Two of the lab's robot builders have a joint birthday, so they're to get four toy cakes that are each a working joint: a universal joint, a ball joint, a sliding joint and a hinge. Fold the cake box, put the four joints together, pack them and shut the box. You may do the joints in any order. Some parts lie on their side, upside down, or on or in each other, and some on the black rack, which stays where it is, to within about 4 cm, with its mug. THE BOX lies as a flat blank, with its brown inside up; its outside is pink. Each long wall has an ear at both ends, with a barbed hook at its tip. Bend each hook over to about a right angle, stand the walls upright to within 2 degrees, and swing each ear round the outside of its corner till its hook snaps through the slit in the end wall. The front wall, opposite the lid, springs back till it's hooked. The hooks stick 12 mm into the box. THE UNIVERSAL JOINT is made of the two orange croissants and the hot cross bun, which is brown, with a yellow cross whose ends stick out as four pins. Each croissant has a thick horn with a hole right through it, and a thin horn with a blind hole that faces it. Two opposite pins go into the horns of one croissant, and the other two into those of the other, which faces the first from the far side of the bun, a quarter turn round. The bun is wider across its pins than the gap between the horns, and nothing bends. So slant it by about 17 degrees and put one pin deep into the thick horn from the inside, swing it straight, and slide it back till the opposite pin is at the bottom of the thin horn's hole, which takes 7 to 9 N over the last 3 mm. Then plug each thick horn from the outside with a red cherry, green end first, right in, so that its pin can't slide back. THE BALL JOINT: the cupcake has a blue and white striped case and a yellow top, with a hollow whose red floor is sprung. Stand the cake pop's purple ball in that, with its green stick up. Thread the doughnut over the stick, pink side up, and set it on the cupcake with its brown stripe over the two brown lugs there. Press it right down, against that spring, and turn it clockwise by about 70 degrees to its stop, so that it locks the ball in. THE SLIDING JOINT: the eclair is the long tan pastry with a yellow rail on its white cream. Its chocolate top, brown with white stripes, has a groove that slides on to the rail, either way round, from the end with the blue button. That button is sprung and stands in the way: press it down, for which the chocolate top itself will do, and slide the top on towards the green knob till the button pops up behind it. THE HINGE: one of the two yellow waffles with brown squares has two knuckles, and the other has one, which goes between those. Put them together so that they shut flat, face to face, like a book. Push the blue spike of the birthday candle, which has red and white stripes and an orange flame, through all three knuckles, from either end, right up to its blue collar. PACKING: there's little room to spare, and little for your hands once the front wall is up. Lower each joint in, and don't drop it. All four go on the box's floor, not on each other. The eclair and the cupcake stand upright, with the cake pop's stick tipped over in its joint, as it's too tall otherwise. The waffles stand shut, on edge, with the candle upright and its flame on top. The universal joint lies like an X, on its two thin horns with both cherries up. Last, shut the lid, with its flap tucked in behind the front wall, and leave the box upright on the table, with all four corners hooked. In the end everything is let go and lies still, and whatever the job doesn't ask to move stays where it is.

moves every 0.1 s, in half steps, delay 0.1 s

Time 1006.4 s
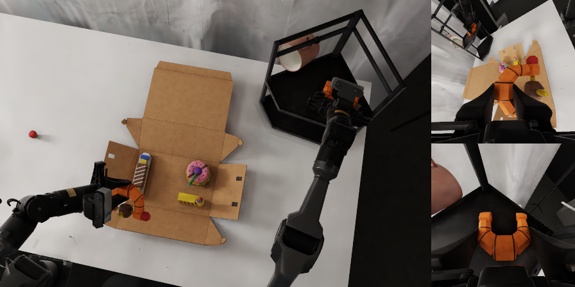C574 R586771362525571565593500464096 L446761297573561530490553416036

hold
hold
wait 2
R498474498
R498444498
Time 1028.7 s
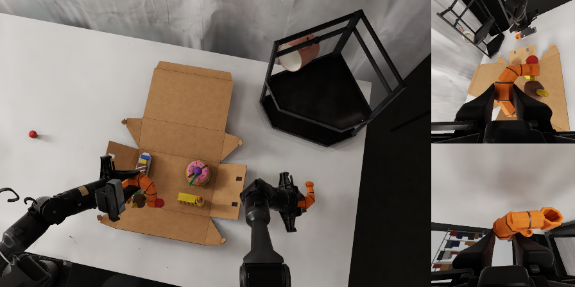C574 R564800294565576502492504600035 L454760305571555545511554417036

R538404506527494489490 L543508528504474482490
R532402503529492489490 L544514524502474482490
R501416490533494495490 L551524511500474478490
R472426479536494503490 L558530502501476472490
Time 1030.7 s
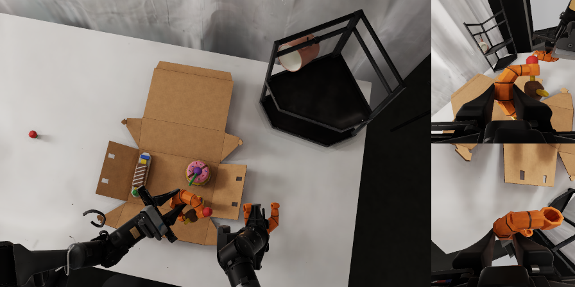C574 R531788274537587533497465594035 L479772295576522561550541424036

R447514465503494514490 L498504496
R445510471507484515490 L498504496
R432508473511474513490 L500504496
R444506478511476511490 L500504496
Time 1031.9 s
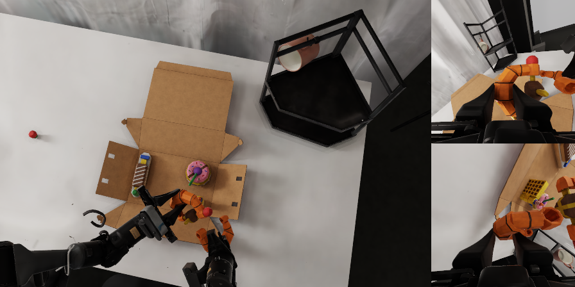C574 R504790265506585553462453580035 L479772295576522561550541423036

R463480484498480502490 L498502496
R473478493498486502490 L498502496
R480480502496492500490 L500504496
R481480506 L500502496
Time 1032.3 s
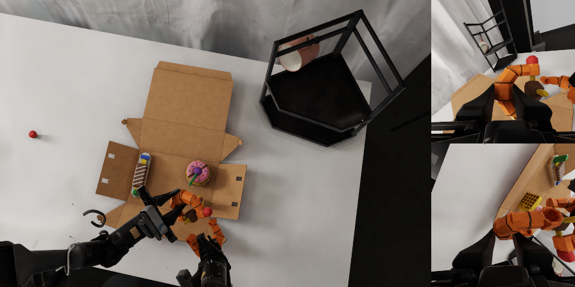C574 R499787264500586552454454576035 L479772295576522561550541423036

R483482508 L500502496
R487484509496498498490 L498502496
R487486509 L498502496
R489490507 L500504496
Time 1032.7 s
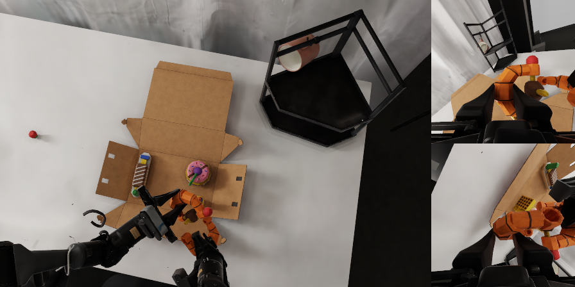C574 R497785265499586551453455576035 L479772295576522561550541423036

R493492505 L500504496
R498496504 L498502496
R498496502 L498502496
R498496502 L500502496
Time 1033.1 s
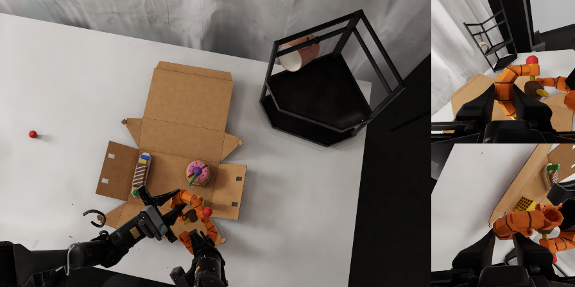C574 R496785266500587550452456576036 L479772295576522561550541423036

R498496502 L500502496
R498496502 L498502496
R498496502 L498502496
R498496502 L500504496
L500504496
L498502496
L498502496
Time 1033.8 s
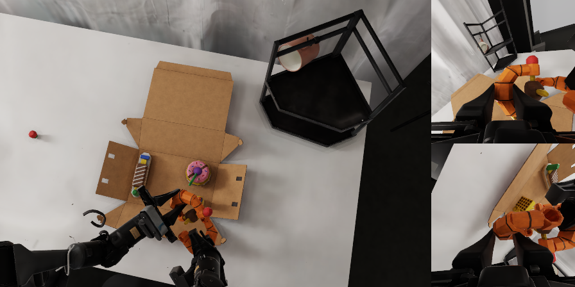C574 R496784266500587550452457576036 L479772295576522561550541423036

L500502496
L500502496
L498502496
L498502496
L500502496
L500502496
L498504496
L498502496
L498502496
L500502496
L498502496
L498502496
R497492510498500498490 L500502496
R494484522496500496490 L500502496
R493480529497500494490 L498502496
R493480531497500492490 L498502496
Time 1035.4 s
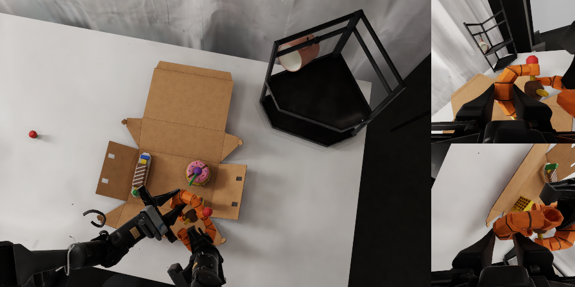C574 R495782269502587548452459577036 L479772295576522561550541423036

R496488522499500494490 L498504496
R499494512 L500502496
R502498504 L498502496
L498502496
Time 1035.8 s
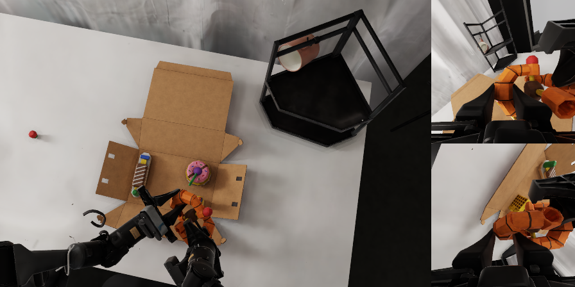C574 R494781271504588548450460577036 L479772295576522561550541423036

L500502496
L500502496
L498502496
L498502496
L500502496
L498502496
L498502496
L500502496
L500502496
R504504502 L498502496
R505508507 L498502496
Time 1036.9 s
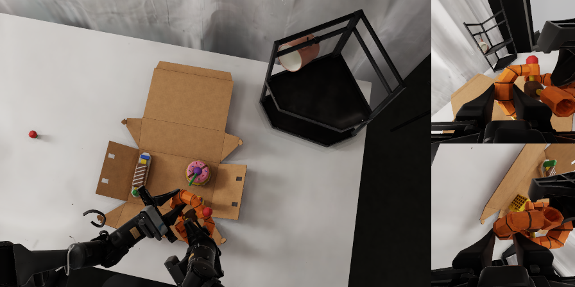C574 R494781271505588548451460577036 L479772295576522561550541423036

R506506505 L500502496
R502506502 L500502496
R500506500 L498504496
R500506500 L498502496
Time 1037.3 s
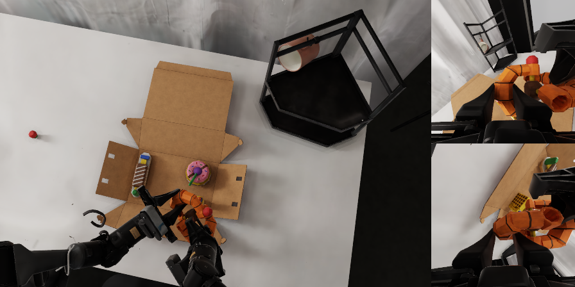C574 R495781272505588548451461578036 L479772295576522561550541423036

R500506500 L500502496
R500506500 L500504496
R500506500 L500504496
R500506500 L498502496
R500504500 L498504496
L500504496
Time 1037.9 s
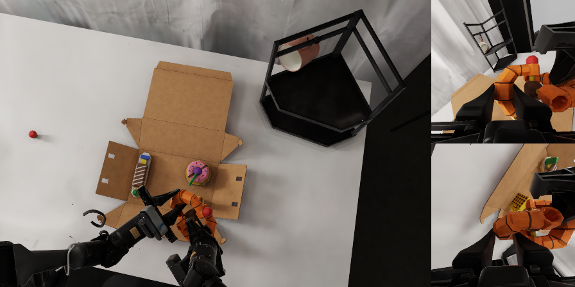C574 R495781272505588548451461578036 L479772295576522561550541424036

L500504496
L498502496
L500502496
R504506504 L500504496
R507512509 L498504496
R509514513 L498502496
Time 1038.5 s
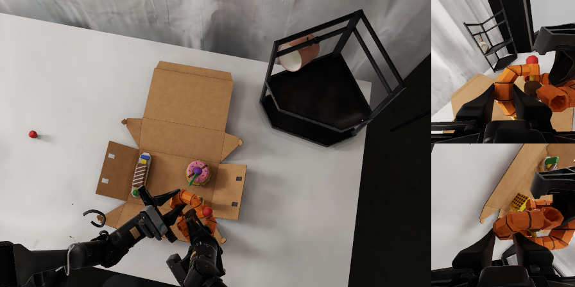C574 R496782273505588548451460578036 L479772295576522561550541424036

R509514513 L500504496
R505510509 L500504496
R502504504 L498502496
L498502496
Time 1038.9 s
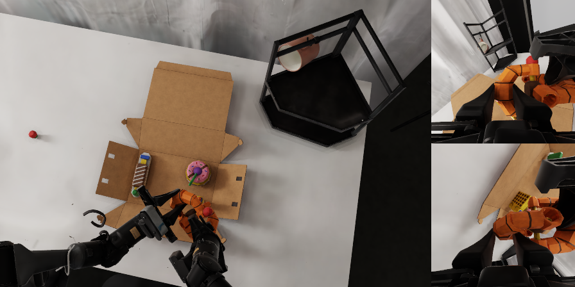C574 R496784274504588548450460577036 L479772295576522561550541424036

R502506500493496507490 L500502496
R500510502488490517490 L500502496
R498512502484486525490 L499502494
R496512500481484530490 L501500494
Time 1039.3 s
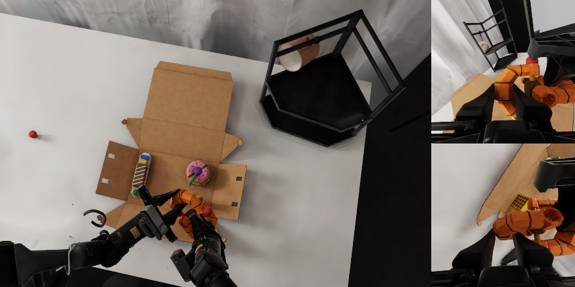C574 R496785275495590543450461577036 L479773295576523561550541424036

R496510498481484530490 L501498494
R494510495481486530490 L501498494
R496506496488490519490 L501498494
R496502496495494510490 L501498494
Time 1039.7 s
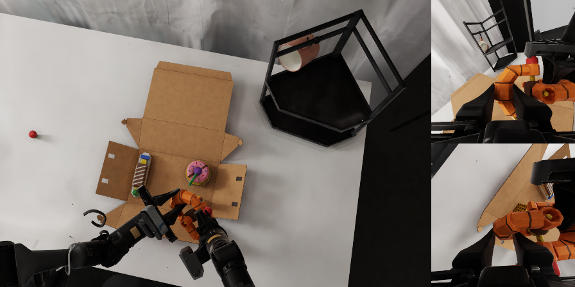C574 R495787275477592533451460577036 L479773295576522561550541424036

R498502496 L501500494
L498500496
hold
hold
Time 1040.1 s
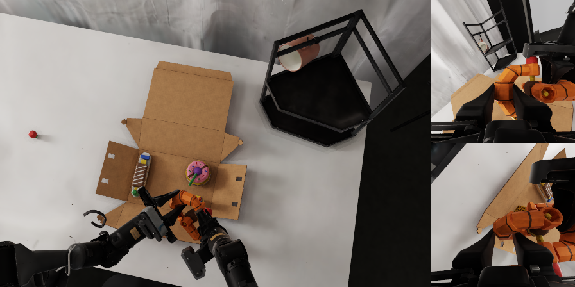C574 R495787275477592532450460577036 L479773295576522561549542424036

hold
R498500498
R496502498500502502490
R498502498
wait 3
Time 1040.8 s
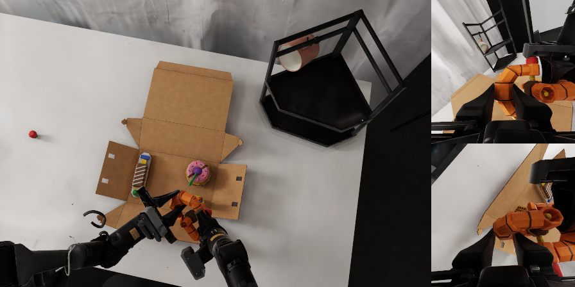C574 R495787275476592532450460577036 L479773294576522561549542424036

hold
hold
R498500498
hold
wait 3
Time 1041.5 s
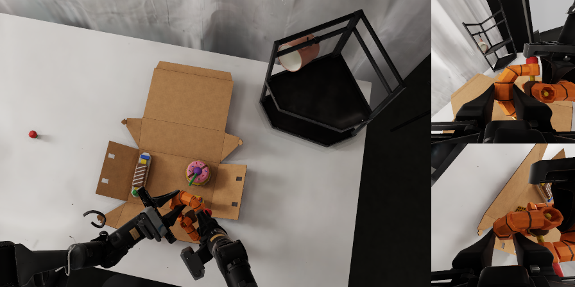C574 R494787274476592532451460578036 L479773294576522561549542424036

hold
R498498498
R496496496
R497496494
R497494494
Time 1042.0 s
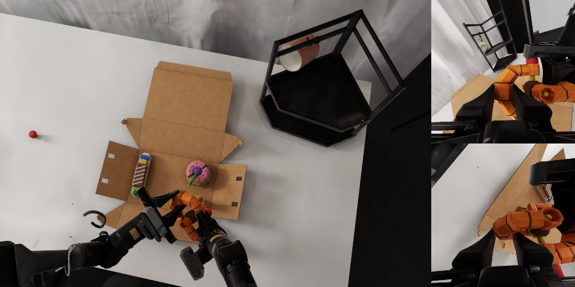C574 R494787274476592532452460578036 L479773294576521561549542424036

R495490493
R493488491
R491486493502496502490 L498510504500500504490
R488482495504494502490 L495518506499500508490
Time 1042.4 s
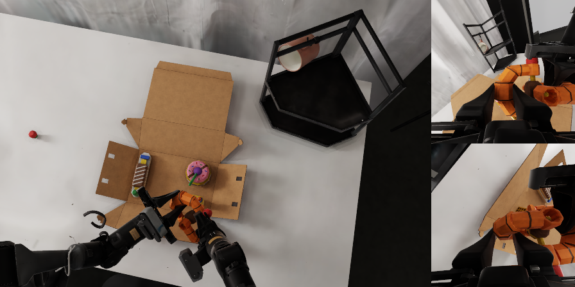C574 R494787273476591533452460578036 L479773294576521561549542424036

R484480496504490502490 L495526508497498510490
R482480496504490502490 L493534507497498514490
R484482498504492502490 L493530507497498512490
R486482499504492502490 L493528505497498512490
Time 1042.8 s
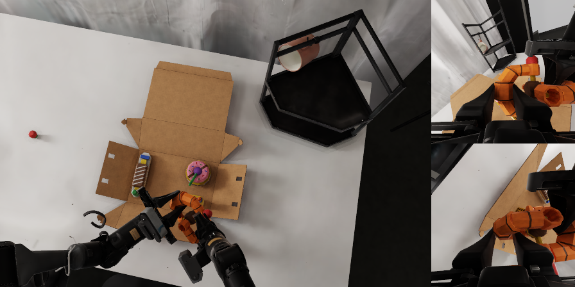C574 R493786273476591533452459578036 L479773294577522560548542423036

R486482501504492504490 L495528506497498510490
R486482501504492504490 L495528506497498510490
R486482501504492502490 L493528507497498510490
R486482501504492502490 L493528505497498510490
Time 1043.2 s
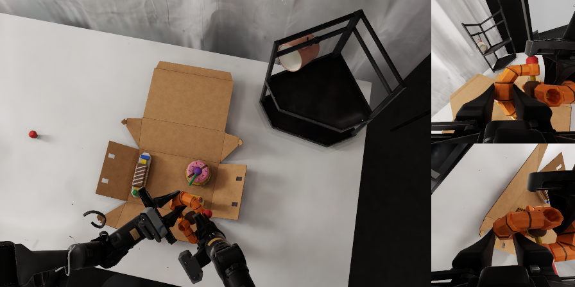C574 R493786273476591533451459577036 L479773294577522560548542423036

R486482501504492504490 L493528507497498510490
R486482501504492504490 L493528507497498510490
R486482501504492502490 L493528507499498510490
R486482501504492504490 L493528507499498512490
R484482500504492504490 L493528507499498510490
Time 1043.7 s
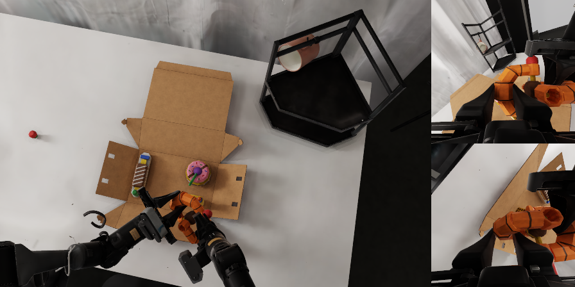C574 R493786273476591533451459577036 L479773294577522560548542423036

R488484501504494502490 L495522506497498508490
R492488499502496502490 L498516504497498506490
R492490499 L498512504500498504490
R496492500500498502490 L498506502500500502490
R498494500500500500490 L500500502
R500498500 L500496502500500500490
hold
R498496500
R498496500
R498496500
R498496500
R498496500
R498496500
R498496500
